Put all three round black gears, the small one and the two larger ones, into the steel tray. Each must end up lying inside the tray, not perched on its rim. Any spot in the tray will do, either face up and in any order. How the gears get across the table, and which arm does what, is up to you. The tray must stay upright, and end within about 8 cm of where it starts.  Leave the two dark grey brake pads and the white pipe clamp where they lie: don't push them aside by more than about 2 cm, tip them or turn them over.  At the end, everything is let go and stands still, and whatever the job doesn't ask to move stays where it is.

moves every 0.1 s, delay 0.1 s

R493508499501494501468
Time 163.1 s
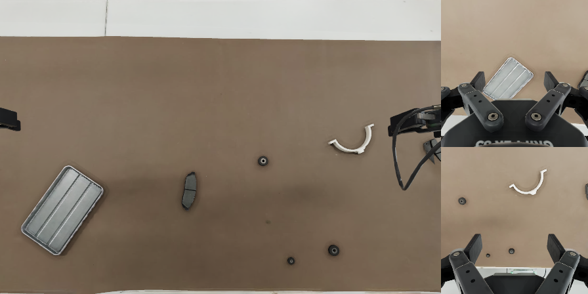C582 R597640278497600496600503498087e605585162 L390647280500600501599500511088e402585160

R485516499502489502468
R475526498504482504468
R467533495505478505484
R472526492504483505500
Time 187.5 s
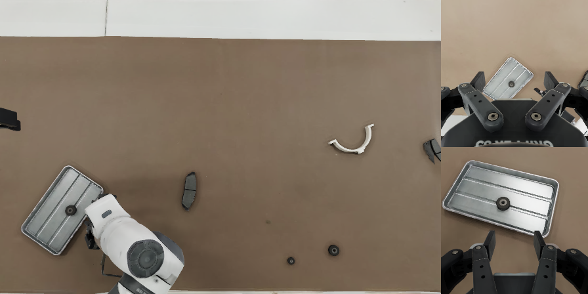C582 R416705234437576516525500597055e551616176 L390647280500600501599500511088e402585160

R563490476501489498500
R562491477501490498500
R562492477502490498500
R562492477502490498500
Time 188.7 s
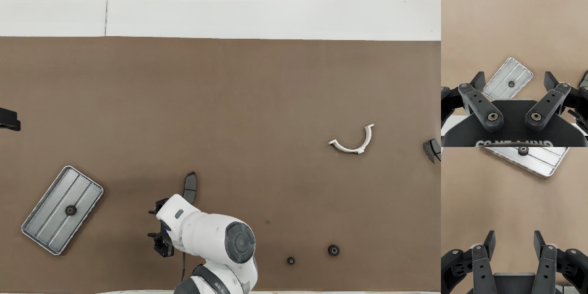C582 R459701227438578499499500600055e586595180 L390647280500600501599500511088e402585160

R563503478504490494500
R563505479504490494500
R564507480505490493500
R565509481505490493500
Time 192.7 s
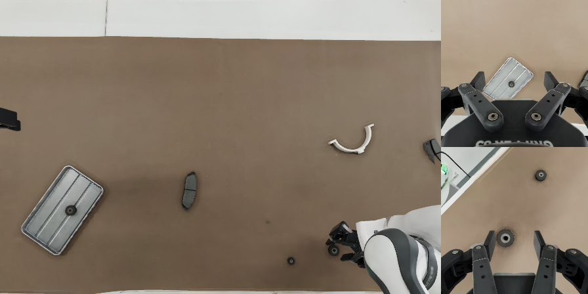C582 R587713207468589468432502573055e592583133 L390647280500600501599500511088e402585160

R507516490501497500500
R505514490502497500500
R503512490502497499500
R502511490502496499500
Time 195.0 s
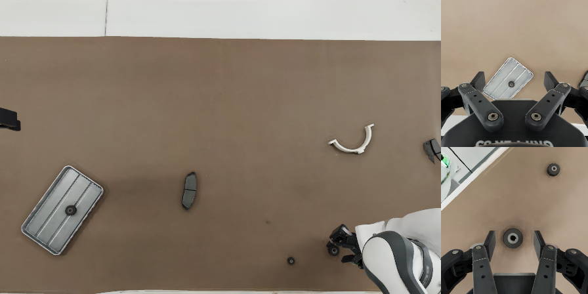C582 R589718205469589467430502571055e595582135 L390647280500600501599500511088e402585160

R500498499
R500498499
hold
hold
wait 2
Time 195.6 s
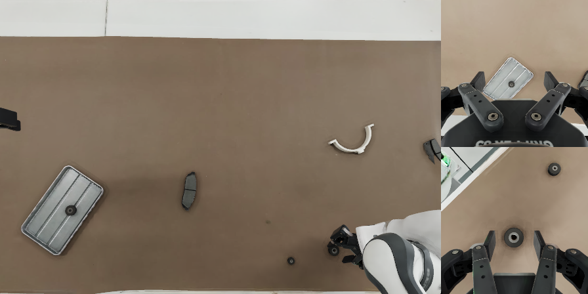C582 R589717205470590468430502571055e594583133 L390647280500600501599500511088e402585160

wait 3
R499503500
R499506500
R499507500
R499509501
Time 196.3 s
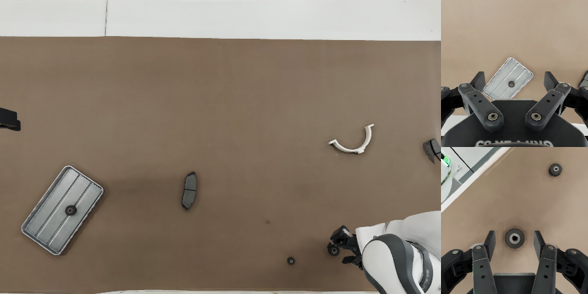C582 R589718204470590468430502571055e594583133 L390647280500600501599500511088e402585160

R500511502
R499510503e514497514
R499512503e516497516
R499513502
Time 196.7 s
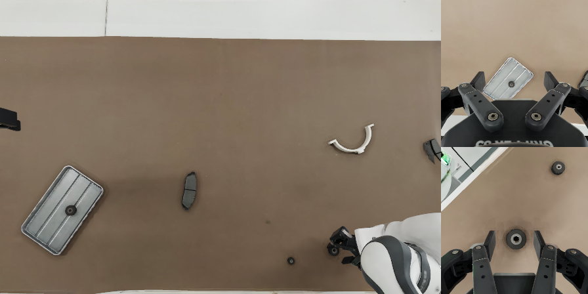C582 R589719204470590469430501571055e594583133 L390647280500600501599500511088e402585160

R501513502
R502511502
R502509503
R502507503
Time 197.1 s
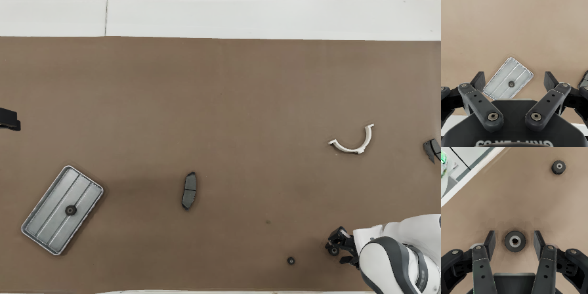C582 R589721204469590469430501571055e596582134 L390647280500600501599500511088e402585160

R502506503
R502505503
R502505503
R502505503
R502505503
R502505503
R502505503
R501504503
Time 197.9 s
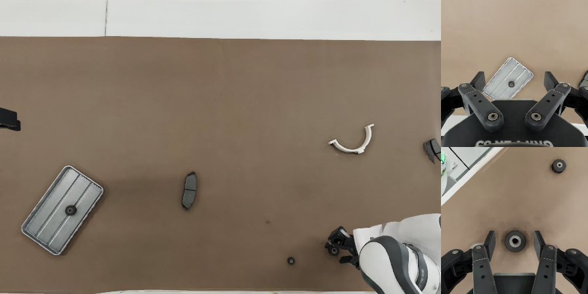C582 R589721204469590469430500572055e597582135 L390647280500600501599500511088e402585160

R501502503
R501500503
R501499504
R502498504
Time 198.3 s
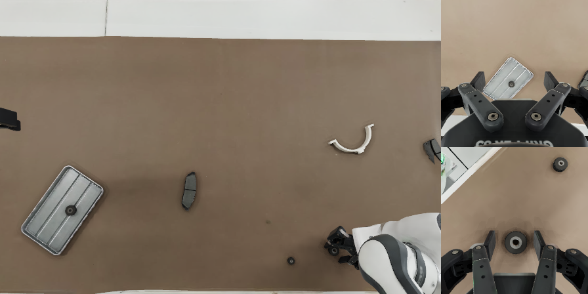C582 R589723203468589468431501572055e598582137 L390647280500600501599500511088e402585160

R502498504
R502498504
R502498504
R502498504
R501498503
R500499502
hold
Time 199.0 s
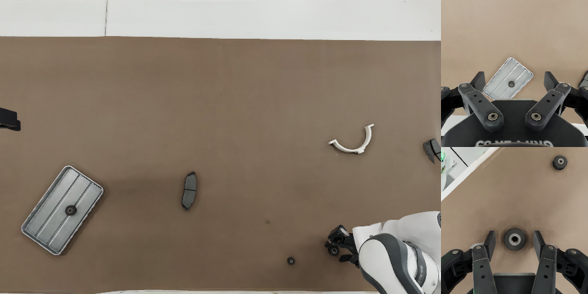C582 R589722205469590469430501571055e598582137 L390647280500600501599500511088e402585160

hold
hold
hold
hold
R500499499499500500460
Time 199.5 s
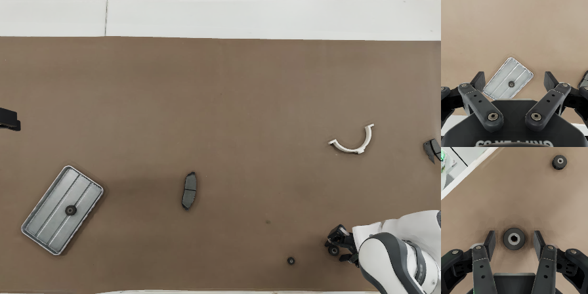C582 R589722205469590468430501571055e598582138 L390647280500600501599500511088e402585160

R500499499499500500460
R499499499499500500460
R499499499499500500460
R499499499499500501470
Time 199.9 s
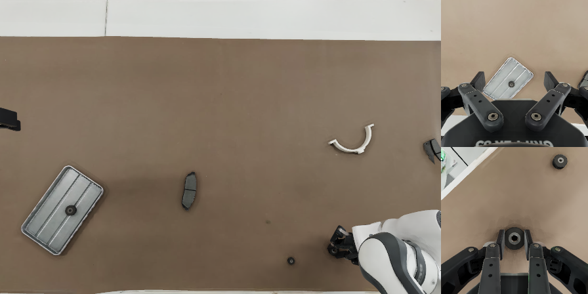C582 R589722205469590468430501571030e598582138 L390647280500600501599500511088e402585160

R499499499500500501470
R499499499500500501470
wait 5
R499499499
R499499499
hold
hold
hold
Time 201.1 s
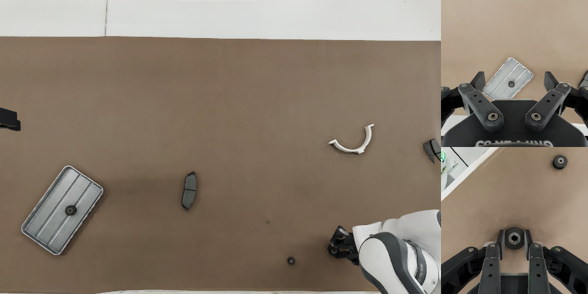C582 R589722205469590468430501571030e598582138 L390647280500600501599500511088e402585160

hold
R497492500
R494485501
R486478502500502500490
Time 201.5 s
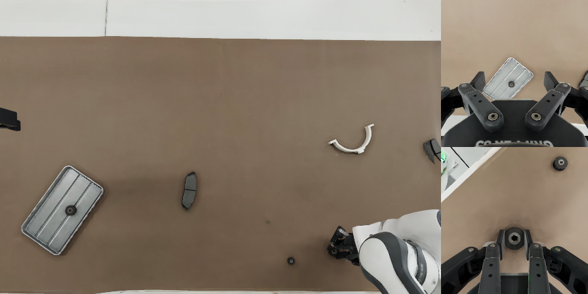C582 R589722204469589467430501571030e598582138 L390647280500600501599500511088e402585160

R480473503501503500490
R469471503501506500490
R462472503502508499490e497504464
R461475502502509499490e498504466
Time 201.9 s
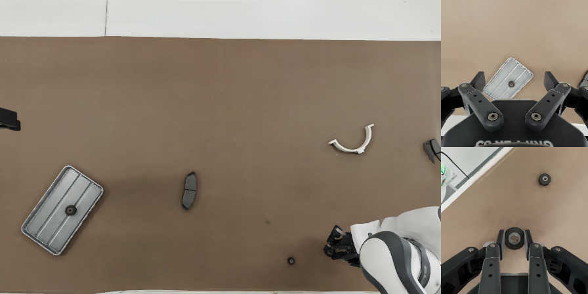C582 R583716205466588467431500572030e597582134 L390647280500600501599500511088e402585160

R458479501501509499490
R457481501501510500490
R458482502501511501490
R456484503500511501490
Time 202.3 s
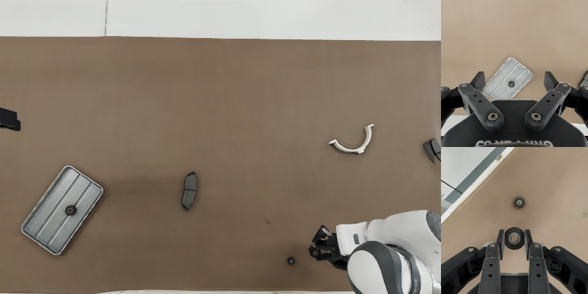C582 R569710206463588469436499577030e597583128 L390647280500600501599500511088e402585160

R455486503500511500490
R455487504500510500490
R455489505501510500490
R455491506502511500490
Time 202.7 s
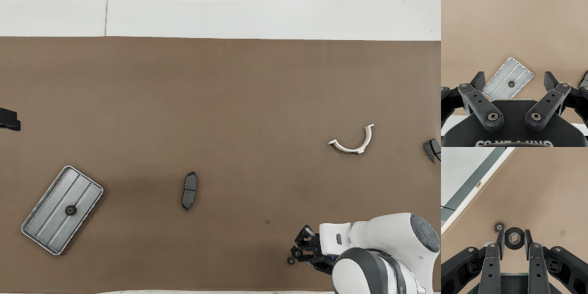C582 R555706206458586471442499582030e597583126 L390647280500600501599500511088e402585160

R456492507502511499490
R455494507502512499490
R454495508501512500490
R455496508501511500490
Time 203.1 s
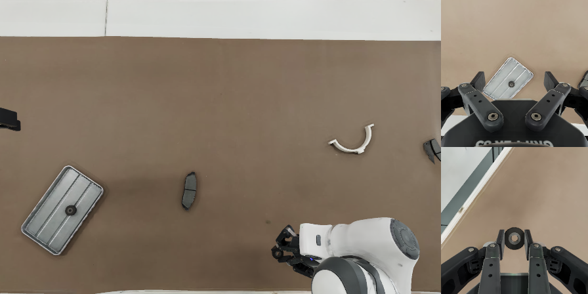C582 R541703207454585474449498586030e597583125 L390647280500600501599500511088e402585160

R454497508501511500490
R452499509500511501490
R452500510500511501490
R451501510499512501490
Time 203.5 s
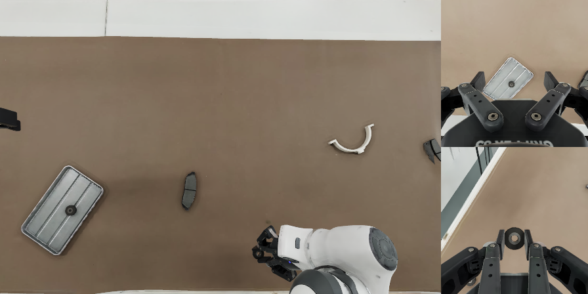C582 R528700207451585479456497590030e596584125 L390647280500600501599500511088e402585160

R450501511499512501490
R450501510499512502490
R450501510499511502490
R449502510499511502490
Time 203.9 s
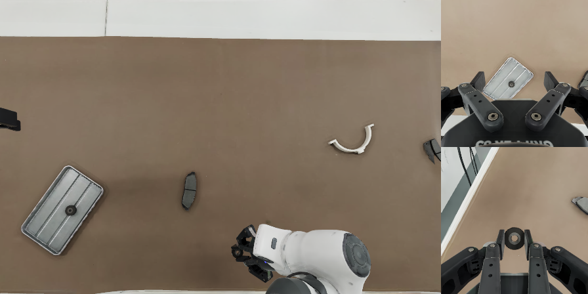C582 R513699209448584483464496593030e594583129 L390647280500600501599500511088e402585160

R450502510499511502490
R448502510499512503490
R448502510499512503490
R448502509499512503490
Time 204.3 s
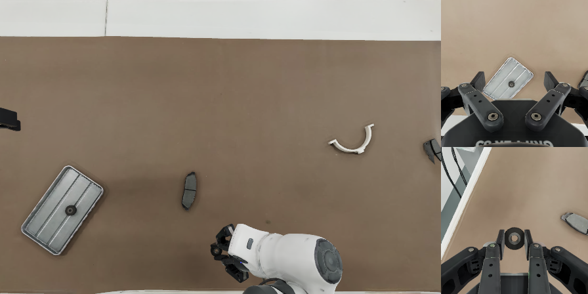C582 R499699210446583488472496596030e593583136 L390647280500600501599500511088e402585160

R448501509498511503490
R447501509498511504490
R448502510498511503490
R448503511499511503490
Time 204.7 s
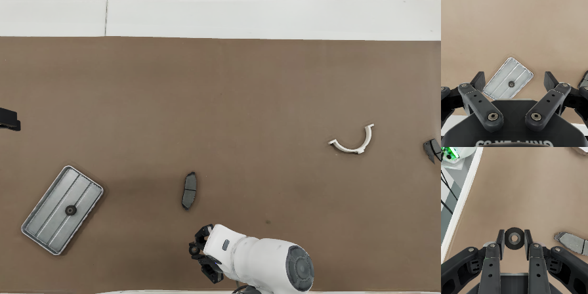C582 R485698210442581492481496598030e590583146 L390647280500600501599500511088e402585160

R447503511499511503490
R447503510499510503490
R446503510499510503490
R446502510499510504490
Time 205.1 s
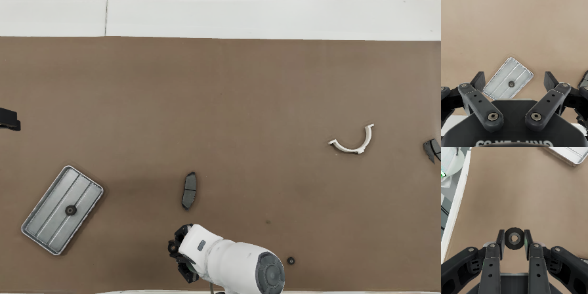C582 R471699212441581497489496599030e587586158 L390647280500600501599500511088e402585160

R447502511499511504490
R446502512499511504490
R446502512499511504490
R446501511500510504490
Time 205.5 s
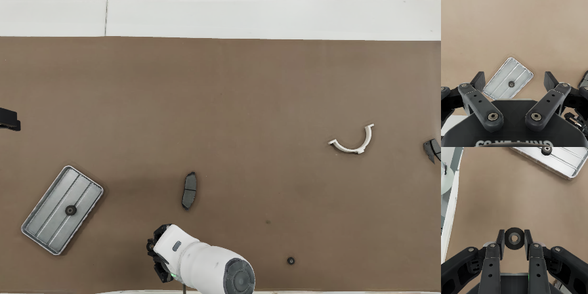C582 R457700212439579501498497600030e580591167 L390647280500600501599500511088e402585160

R445501511500510504490
R445502512500511504490
R445502512500511505490
R445503512501510505490
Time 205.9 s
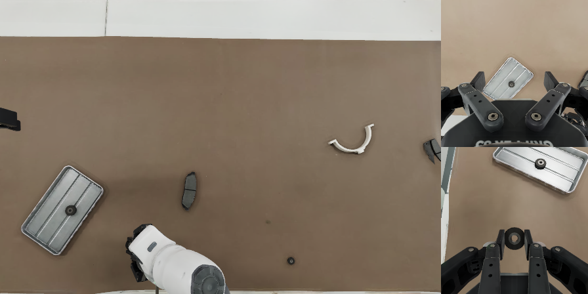C582 R442701213438578505506498600030e571596169 L390647280500600501599500511088e402585160

R444503512501510505490
R445504513501510505490
R444505513501510505490
R443506513501510505490
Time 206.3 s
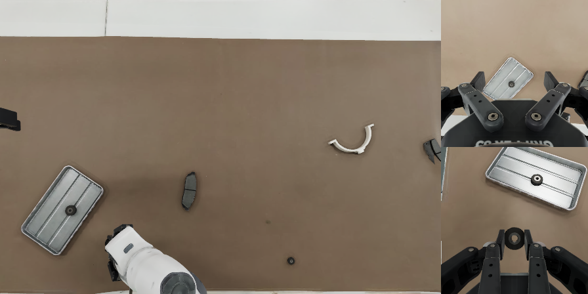C582 R428702214437577510514499599030e560602167 L390647280500600501599500511088e402585160

R444507513501510505490
R443508513501510504490
R443510513500510504490
R445511512500510504490
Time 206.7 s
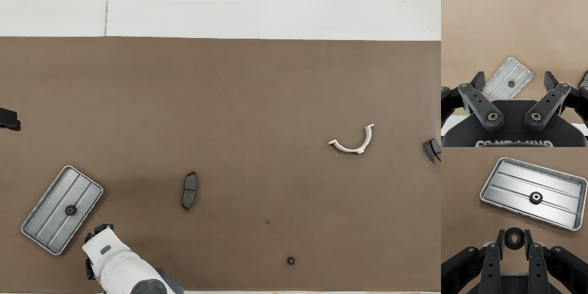C582 R412704216436575517524499597030e547612163 L390647280500600501599500511088e402585160

R445514512500510504490
R446517513500510504490
R448518513500509504490
R460514512501507503490
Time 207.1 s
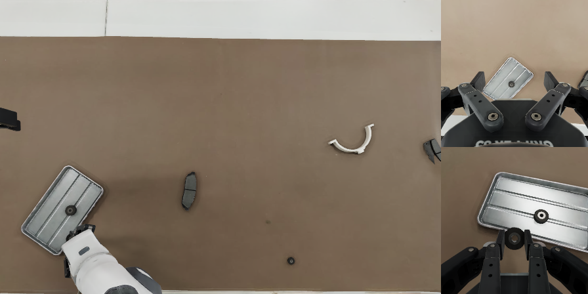C582 R400707216436574521531501595030e539623159 L390647280500600501599500511088e402585160

R466515512501506503490
R472514512501505502490
R475514511500505502490
R480512511500505502490
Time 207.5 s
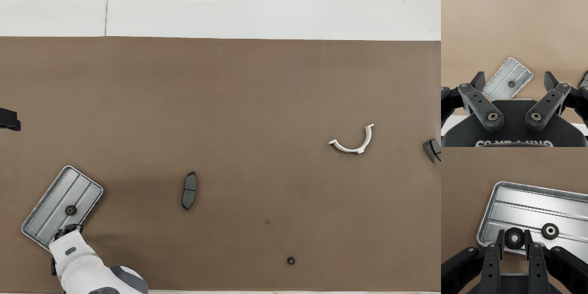C582 R391711217436573524535501594030e532634157 L390647280500600501599500511088e402585160

R484513510500504502490
R488513509500503501490
R491514509
R493513509
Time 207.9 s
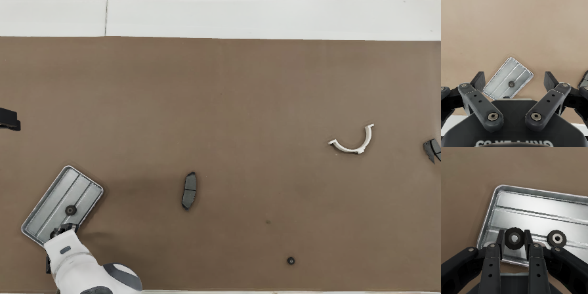C582 R386714217435572525537501593030e530642157 L390647280500600501599500511088e402585160

R494513510500503501490
R495513510500503501490
R496511510500503501490
R497509510
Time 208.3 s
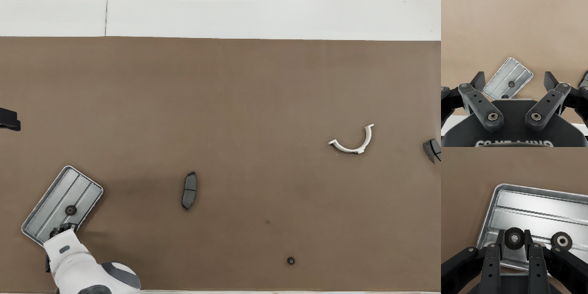C582 R385716217435572525537501593030e529645158 L390647280500600501599500511088e402585160

R499506510
R500505510
R500504510
R501504510
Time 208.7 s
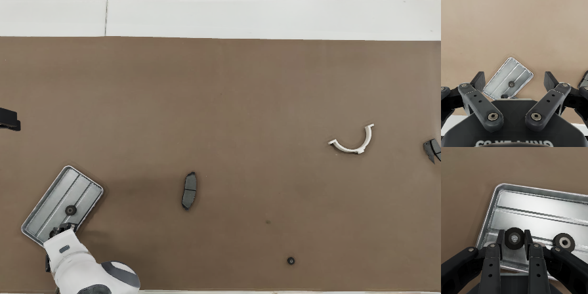C582 R384717217435572525537500593030e529647158 L390647280500600501599500511088e402585160

R501505510
R501505510
R501505510
R501505510
R501505510
R501506510
R501505509
R501504507
R500501505
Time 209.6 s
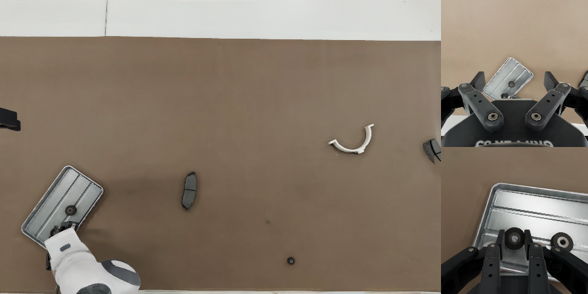C582 R384718218436572526538501592030e529648158 L390647280500600501599500511088e402585160

R500500505
R500500505
R500500505
R501501505
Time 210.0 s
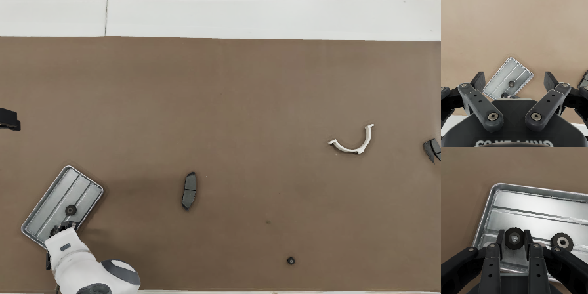C582 R384718218436572526538501592030e528649158 L390647280500600501599500511088e402585160

R501501505
R501501505
R501501505
R501501505
R501501504
R500501503
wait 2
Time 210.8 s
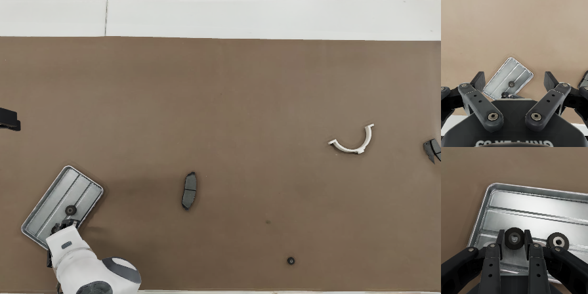C582 R385718220436572527539501592030e529649159 L390647280500600501599500511088e402585160

R499500498
R499500498
R499499498
R499499498500500501516
R499499498500500501516
